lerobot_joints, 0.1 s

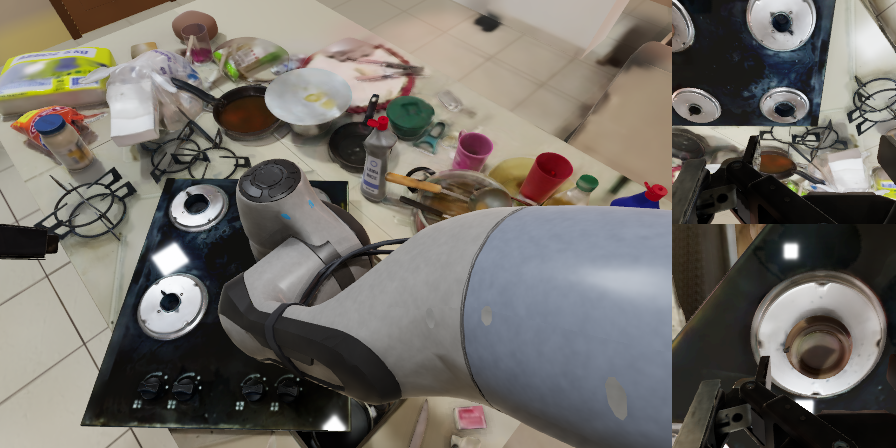R joints 46 17 0 -122 0 140 0, 403 83 118, 1 1 -100, -72 70 0, 88. L joints 3 -62 6 -159 1 125 7, 346 375 394, 46 -2 -89, 0 100 -2, 88. Camera 150 0 764, 54 2 -84, 4 -100 0
{"right_j1.pos": 45.8, "right_j2.pos": 16.7, "right_j3.pos": -0.1, "right_j4.pos": -121.7, "right_j5.pos": 0.1, "right_j6.pos": 139.6, "right_j7.pos": -0.1, "right_grip.pos": 100, "left_j1.pos": 3.5, "left_j2.pos": -62.4, "left_j3.pos": 6.0, "left_j4.pos": -159.3, "left_j5.pos": 0.6, "left_j6.pos": 124.7, "left_j7.pos": 7.2, "left_grip.pos": 100}

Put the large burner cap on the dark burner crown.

{"right_j1.pos": 45.9, "right_j2.pos": 11.7, "right_j3.pos": -0.1, "right_j4.pos": -125.9, "right_j5.pos": 0.1, "right_j6.pos": 138.1, "right_j7.pos": 0.0, "right_grip.pos": 100, "left_j1.pos": 3.5, "left_j2.pos": -62.4, "left_j3.pos": 6.0, "left_j4.pos": -159.3, "left_j5.pos": 0.6, "left_j6.pos": 124.7, "left_j7.pos": 7.2, "left_grip.pos": 100}
